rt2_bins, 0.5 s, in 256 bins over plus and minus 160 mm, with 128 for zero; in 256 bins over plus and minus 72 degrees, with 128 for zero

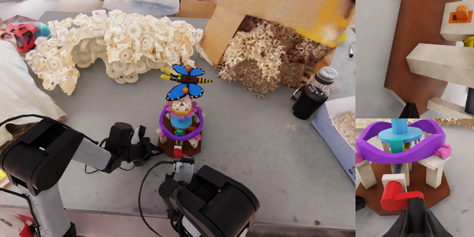R 291 -74 61, 97 1 -25, 1 -100 -3, 16. L 350 20 19, 42 -74 -53, 18 -50 85, 0. Camera -48 -95 761, 60 7 -80, 12 -99 0

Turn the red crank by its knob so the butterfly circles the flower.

0 127 143 114 131 129 134 251 128 128 128 128 128 128 254
